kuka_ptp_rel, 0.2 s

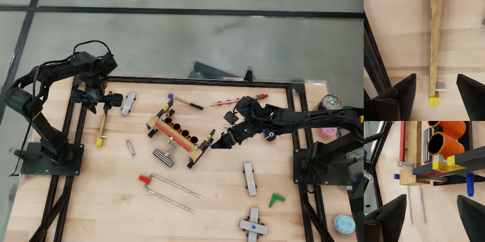R joints -20 81 38 0 -30 43, 41 -99 132, -26 77 -59, 53 -40 -75, 48. L joints 63 96 56 -66 6 -23, 179 343 75, -27 1 -96, -7 -100 1, 39. Camera -305 29 1070, 42 0 -91, 3 -100 2

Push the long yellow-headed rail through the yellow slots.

R: GRIP(47.5)
L: PTP_REL {A1 0.07, A2 -0.01, A3 -0.07, A4 0.20, A5 0.21, A6 -0.23}
L: GRIP(37.6)
